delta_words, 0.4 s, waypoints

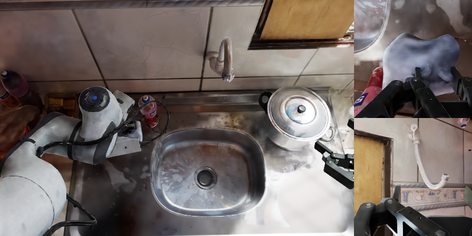R 322 572 195, -47 42 77, -85 0 -52, 88. L -196 938 308, -2 100 7, -98 -1 -20, 42. Camera 1096, 0 93 37, 100 0 0

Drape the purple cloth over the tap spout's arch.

R right 0 open 1 L right 48 up 145 near 28 tipaway 8 cw 6 close 39
